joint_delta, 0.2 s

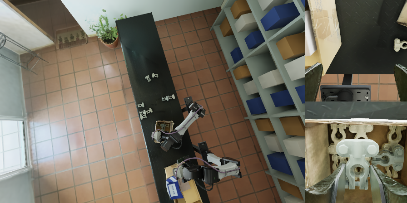R joints 34 105 92 -56 28 48, 363 -49 157, 52 -21 -83, -33 -94 3, 28. L joints -14 85 112 -86 -8 -11, 277 175 329, 52 1 -85, -1 -100 -1, 87. Camera 411 -145 1331, -4 -17 -98, -97 25 0

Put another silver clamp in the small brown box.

R498522416620496498472
